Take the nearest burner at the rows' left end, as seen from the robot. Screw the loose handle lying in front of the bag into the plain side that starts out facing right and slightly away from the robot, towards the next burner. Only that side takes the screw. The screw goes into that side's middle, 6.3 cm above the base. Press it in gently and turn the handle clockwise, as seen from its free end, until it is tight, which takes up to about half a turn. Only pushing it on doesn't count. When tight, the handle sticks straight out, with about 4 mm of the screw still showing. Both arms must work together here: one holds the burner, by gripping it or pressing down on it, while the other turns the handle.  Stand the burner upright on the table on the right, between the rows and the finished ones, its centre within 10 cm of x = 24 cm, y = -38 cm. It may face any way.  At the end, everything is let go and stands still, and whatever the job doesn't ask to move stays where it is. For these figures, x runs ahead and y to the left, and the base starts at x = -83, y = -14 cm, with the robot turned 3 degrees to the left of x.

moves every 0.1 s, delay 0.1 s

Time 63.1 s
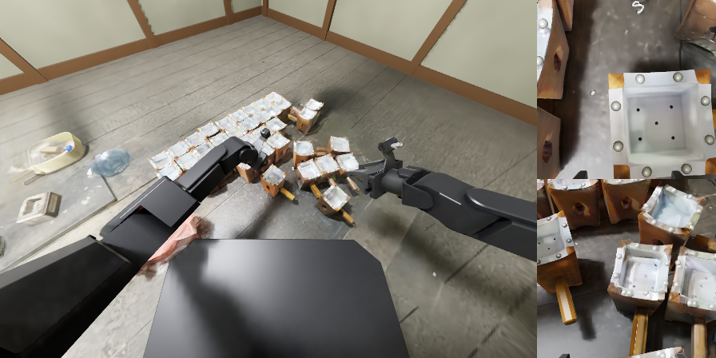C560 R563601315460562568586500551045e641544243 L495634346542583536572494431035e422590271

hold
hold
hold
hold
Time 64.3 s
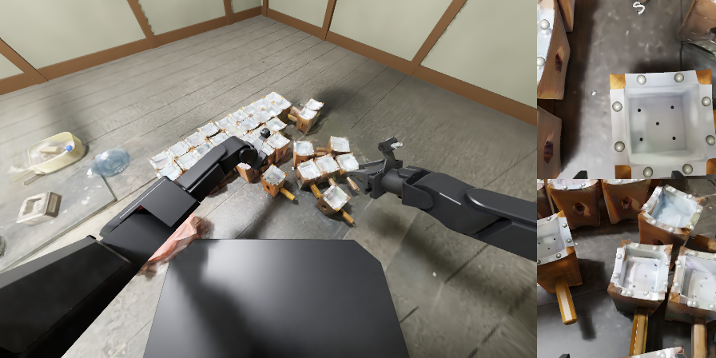C560 R563601315460562568586500551045e641544243 L495633347542583536572494431035e422590271

done
